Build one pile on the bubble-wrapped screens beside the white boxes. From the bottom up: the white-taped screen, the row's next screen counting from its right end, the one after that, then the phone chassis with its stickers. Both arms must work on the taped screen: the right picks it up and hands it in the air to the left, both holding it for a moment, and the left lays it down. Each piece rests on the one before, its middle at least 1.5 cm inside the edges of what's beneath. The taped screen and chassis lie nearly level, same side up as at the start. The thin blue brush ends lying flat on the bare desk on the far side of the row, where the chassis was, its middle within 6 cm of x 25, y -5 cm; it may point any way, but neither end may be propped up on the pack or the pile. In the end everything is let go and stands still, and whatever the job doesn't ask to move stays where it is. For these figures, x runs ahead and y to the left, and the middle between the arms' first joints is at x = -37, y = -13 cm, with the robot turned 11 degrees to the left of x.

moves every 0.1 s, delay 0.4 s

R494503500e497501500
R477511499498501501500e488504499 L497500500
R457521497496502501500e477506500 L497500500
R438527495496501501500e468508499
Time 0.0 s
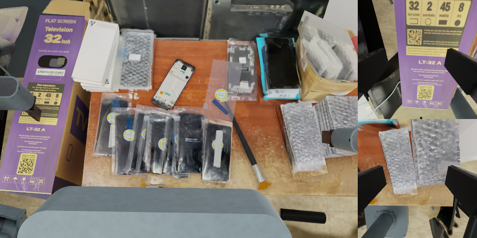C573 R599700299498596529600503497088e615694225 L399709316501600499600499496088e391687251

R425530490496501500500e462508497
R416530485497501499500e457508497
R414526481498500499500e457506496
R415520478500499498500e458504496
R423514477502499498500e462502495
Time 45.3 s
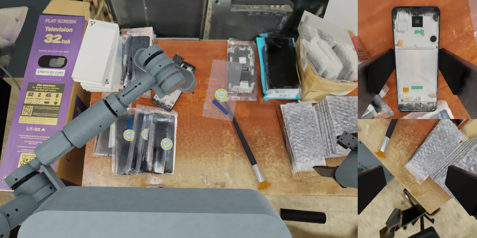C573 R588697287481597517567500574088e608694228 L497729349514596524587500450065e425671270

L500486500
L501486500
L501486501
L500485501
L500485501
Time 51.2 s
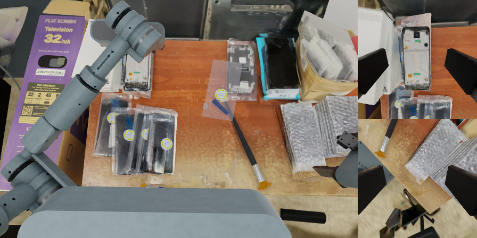C573 R588697287481597517567500574088e608694228 L472705361499594533600504492088e424669272

L528516439498535501500e484523478
L529517428498538500500e482524475
L528515420498540499500e481524473
L525513414498540498500e482522472
L522509412498539497500e483520472
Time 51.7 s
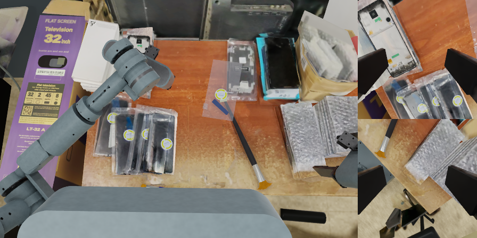C573 R588697287481597517567500574088e608694228 L485711338513595528581506441088e418678264

L517506415498536496500e485517473
L512502423498532495500e486515476
L507500435499526495500e489511480
L504499449499519496500e491508484
L502499470499511498500e496504491
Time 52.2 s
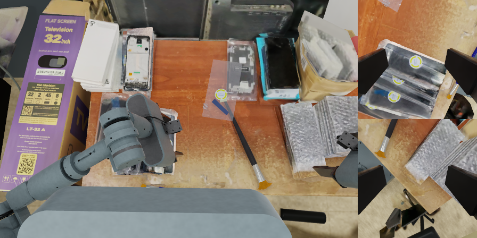C573 R588697287481597517567500574088e608694228 L497716293532594508519502402088e409688251

L501499489499504499500e499502497
hold
hold
hold
hold
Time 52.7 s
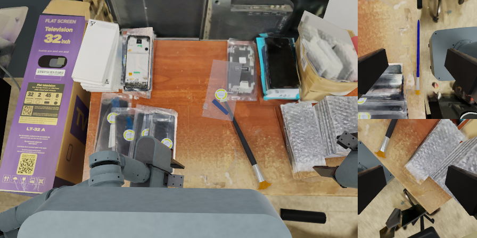C573 R588697287481597517567500574088e608694228 L499716271538592496489500401088e405693244

L500506500500500500460
L499512500499500500460
L499510499499501501460e509507482
L499510499499500501474e513508479
L501512497498499500487
L500509499499500500495
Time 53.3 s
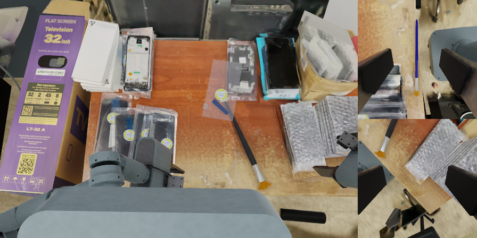C573 R588697287481597517567500574088e608694228 L499718271538592495489499401053e405693242

L499510500e505504487
L500513500499500500500e507505484
L501509499
L500509499498500500500
L499512500
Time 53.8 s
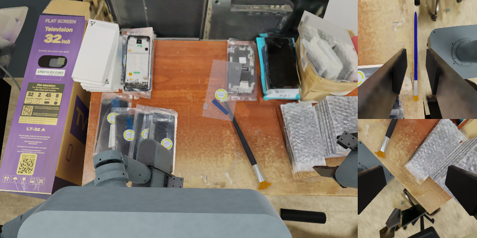C573 R588697287481597517567500574088e608694228 L499724271537593494488498401028e407696236

L499512500e503503489
L499510500e505503487
L501507499
L500505499
L500502500500500500478
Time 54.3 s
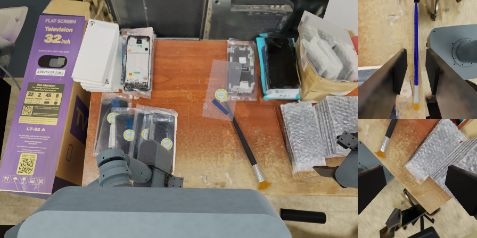C573 R588697287481597517567500574088e608694228 L498729271537593492488496401028e407697232

L500500500500500500478
L500500500500500500494
hold
hold
hold
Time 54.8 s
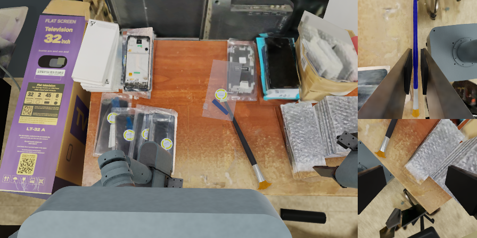C573 R588697287481597517567500574088e608694228 L499731271537593492488496401007e408698229

L500497500500500500505
L500494500
L500490501
L500487501e510499501
L501486502e510499501
L502489501
L501490501
L501487502
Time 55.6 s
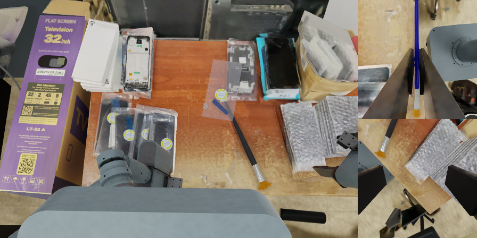C573 R588697287481597517567500574088e608694228 L498727271537593492488496401007e410697230

L501486502
L501485502
L501487502
L501493502
L501498501
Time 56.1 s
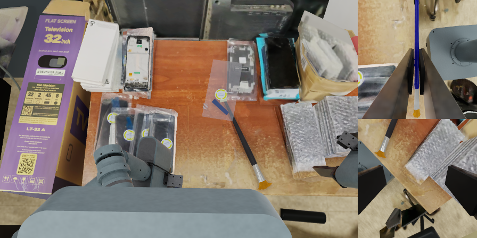C573 R588697287481597517567500574088e608694228 L499721272537593492488496401007e413696232

hold
hold
hold
hold
L501501506500498500500e501499503
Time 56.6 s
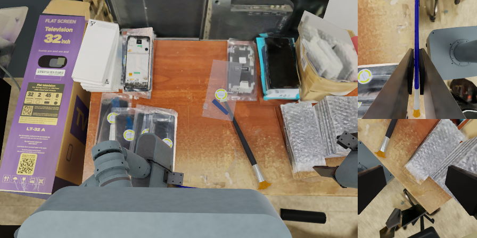C573 R588697287481597517567500574088e608694228 L499718272537593492488496401007e415695235

L505504523500491501500e504496510
L508508544500483503500e508491521
L510509563500476504500e511486529
L511508577500471503500e514482534
L508506586501468502500e515478537
L506503590502467501500e515475538
L502500589502467500500e516472538
L499499580501469499500e515472534
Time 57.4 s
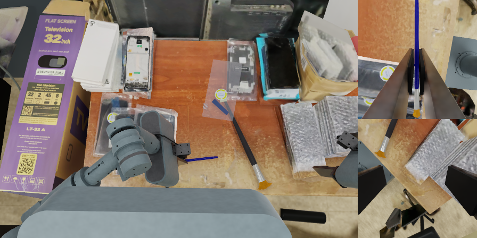C573 R588697287481597517567500574088e608694228 L504722298534594504524495403007e419690244

L498497570501473498500e514473529
L498493559502478498500e513475524
L497494541502484498500e509481517
L498497523501491499500e505489510
L499499509500497500500e503495504
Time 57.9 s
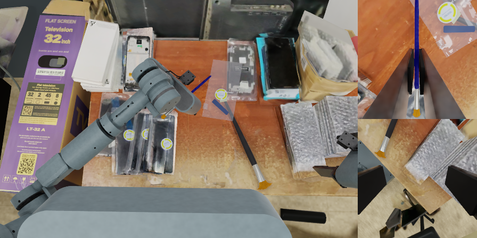C573 R588697287481597517567500574088e608694228 L506723342526594524575496434007e427677261

hold
hold
hold
hold
L500505500
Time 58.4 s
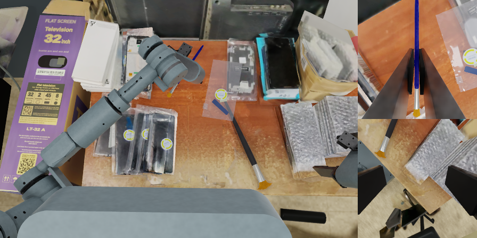C573 R588697287481597517567500574088e608694228 L505722354523593530585495447007e431671267

L500511500
L499514499
L499514499e491500504
L500512500e490499506
L498511500
L499509500
L500508499
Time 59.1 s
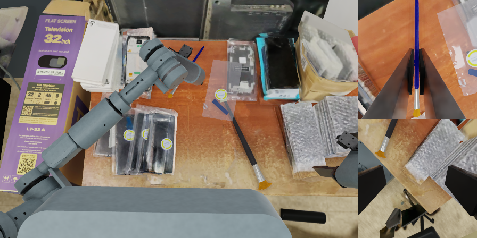C573 R588697287481597517567500574088e608694228 L506727354524592530585495447007e430671267

L500506500
L500504500e495498504
L500502499500500500518e495498504
L499501500500500500518
L500500500500500500506
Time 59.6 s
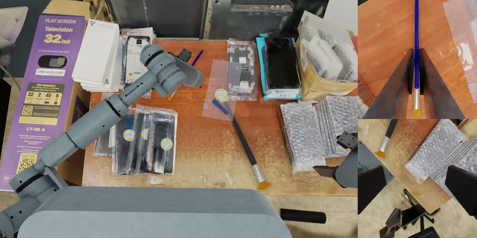C573 R588697287481597517567500574088e608694228 L505731354524592530585495447007e428672268

hold
hold
hold
L500495500
L500491500
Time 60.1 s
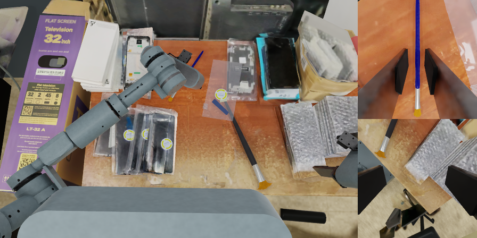C573 R588697287481597517567500574088e608694228 L505731354524592530585496447025e427671269

L500488500500500500510
L500486499500500500510
L501489500
L500490499500500500516
L500487498500500500516
L500487499
L500493500e496497504
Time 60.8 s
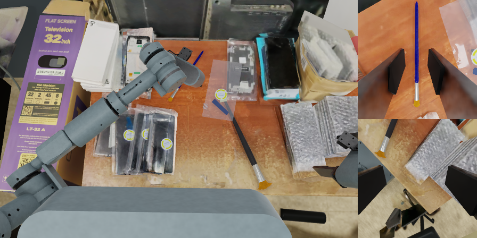C573 R588697287481597517567500574088e608694228 L505725354523593530585496447041e426670270

L500498500e496498503
hold
hold
hold
hold
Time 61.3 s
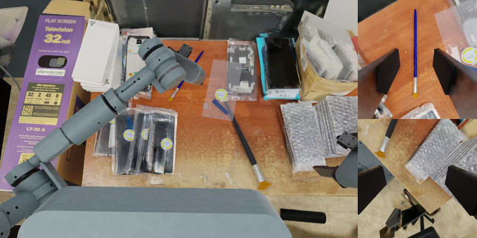C573 R588697287481597517567500574088e608694228 L505722353523593530585496447051e426670270

L500498497e500502498
L498492488501500501500e500508492
L496484477503499501500e499516484
L493479468503498501500e498521478
L488477462503497501500e498522475
L484474460503496500500e498523472
L482477464502496499500e498520474
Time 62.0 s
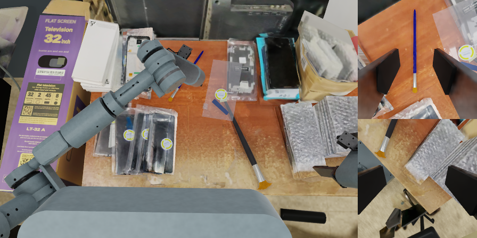C573 R588697287481597517567500574088e608694228 L504717348522592532585498448051e425673267

L483482470501496498500e498516478
L490490482501497498500e499509486
L497497493e500504495
L499501498
hold
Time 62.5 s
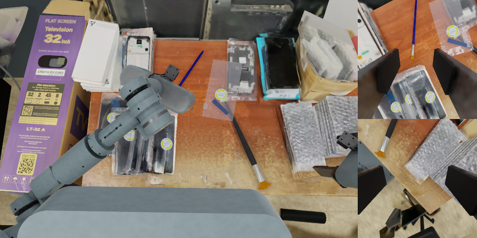C573 R588697287481597517567500574088e608694228 L494704329520590538589500454051e424683256

hold
hold
hold
hold
hold
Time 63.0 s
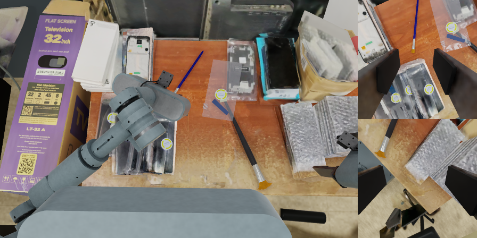C573 R588697287481597517567500574088e608694228 L494704328520590538589499455051e424684253

hold
hold
hold
hold
hold
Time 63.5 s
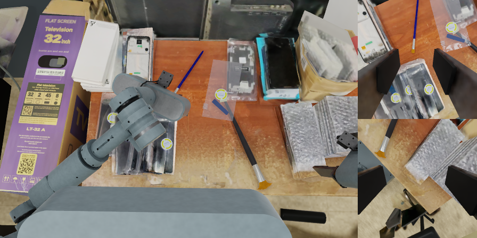C573 R588697287481597517567500574088e608694228 L494704328520590538589499455051e424684253

hold
hold
